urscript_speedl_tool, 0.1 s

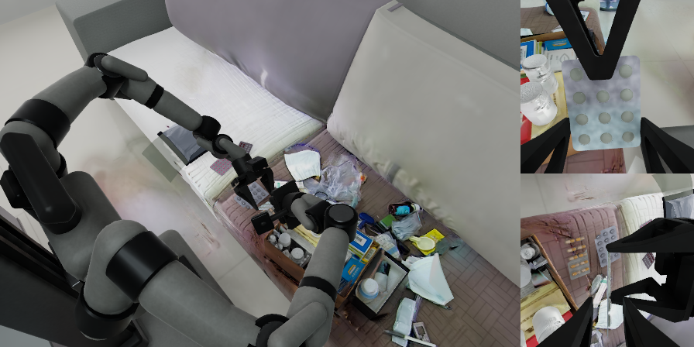R 40 807 442, -41 80 44, -42 -59 68, 24. L 13 844 473, 50 41 -76, -82 -5 -57, 57. Camera 1042, 0 83 55, 100 0 0

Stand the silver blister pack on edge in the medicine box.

speedl(in_tool([0.001, -0.003, 0.007, 0.03, -0.01, 0.00]), a=5) # right
rq_move(188) # right
speedl(in_tool([0.000, 0.000, 0.000, 0.00, 0.00, 0.00]), a=5) # left
rq_move(105) # left
